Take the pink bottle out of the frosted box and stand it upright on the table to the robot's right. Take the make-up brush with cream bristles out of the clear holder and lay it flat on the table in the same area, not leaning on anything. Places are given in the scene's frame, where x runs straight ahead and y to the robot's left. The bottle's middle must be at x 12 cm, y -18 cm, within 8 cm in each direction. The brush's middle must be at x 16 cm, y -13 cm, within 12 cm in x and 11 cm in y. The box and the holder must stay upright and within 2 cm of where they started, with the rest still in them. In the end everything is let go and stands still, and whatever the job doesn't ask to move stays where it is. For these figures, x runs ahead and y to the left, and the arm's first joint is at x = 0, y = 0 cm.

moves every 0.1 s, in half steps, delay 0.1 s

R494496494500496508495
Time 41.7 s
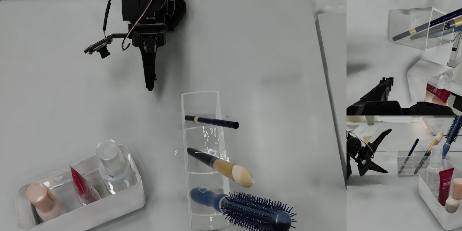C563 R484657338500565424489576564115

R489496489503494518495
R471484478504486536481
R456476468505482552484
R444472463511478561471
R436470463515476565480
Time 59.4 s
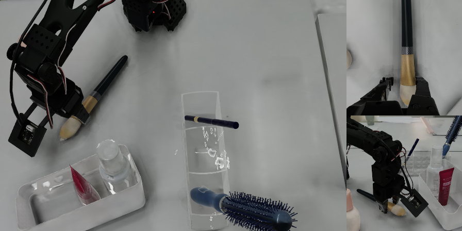C563 R454670337506599510417499556032

R498504502
hold
hold
R500492502
R500484500498500502500
R500460502492500506500
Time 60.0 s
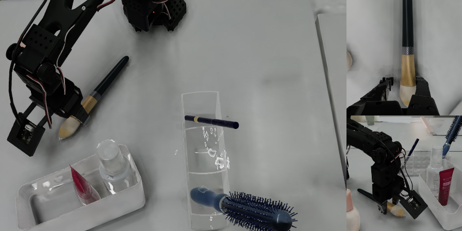C563 R453670337506599510418499557032

R502440502487500509500
R504430504477500515515
R508426506473498519515
R506442504477498515514
R506464504485498509507
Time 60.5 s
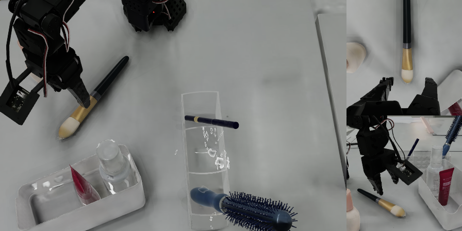C563 R454654338495600493418500558046

R506484504494498504500
R504494502
hold
R502496498
hold
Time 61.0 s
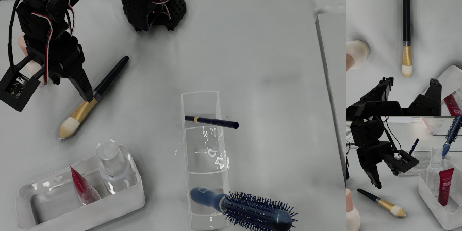C563 R454651338492599489418500558051

hold
hold
hold
hold
hold
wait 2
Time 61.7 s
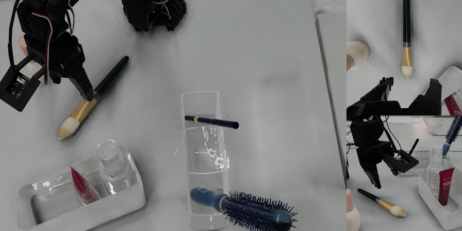C563 R454652338493599490418500558051

hold
hold
hold
hold
hold
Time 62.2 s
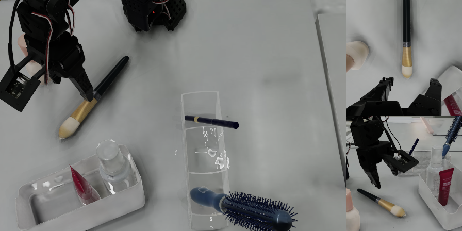C563 R454652338493599490418500558051

done
